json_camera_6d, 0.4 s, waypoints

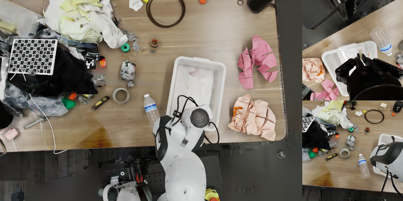R 160 86 1210, -2 8 100, -93 -38 1, 14. Camera 1352, 0 -10 -100
{"arm": {"position": [0.160, 0.086, 1.210], "rotation": [-0.376, 0.923, -0.079, -0.926, -0.376, 0.008], "gripper": 0.014}}

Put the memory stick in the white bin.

{"arm": {"position": [0.228, 0.078, 1.282], "rotation": [-0.210, 0.974, -0.088, -0.978, -0.209, 0.023], "gripper": 0.000}}
